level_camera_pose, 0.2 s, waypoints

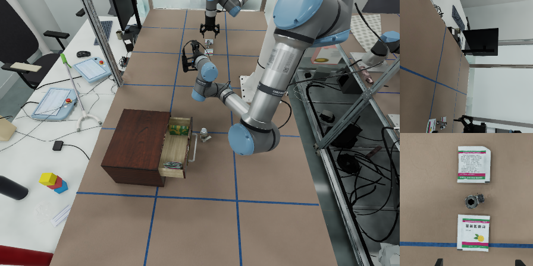R 79 880 1537, 0 100 -1, 100 0 -5, 88. L -37 682 1045, -28 26 92, -8 -97 25, 88. Camera 1008, 0 82 58, 100 0 0
R520720634500600499600500495088 L491670511472526592492403525088

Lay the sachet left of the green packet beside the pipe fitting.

R520720635 L491671511472526592493403525087
